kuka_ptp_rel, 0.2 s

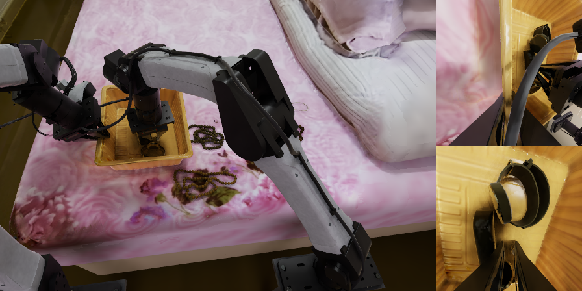R joints 44 142 124 -64 5 29, 379 95 29, 15 4 -99, 26 -97 0, 18. L joints 4 100 67 -47 23 -5, 346 206 79, 18 -39 -90, 7 -91 40, 11. Camera -69 21 561, 59 -14 -79, -14 -99 7

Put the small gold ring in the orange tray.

R: PTP_REL {A1 -0.93, A2 -6.93, A3 -2.96, A4 0.53, A5 -0.16, A6 -1.77}
R: GRIP(18.1)
L: GRIP(7.3)
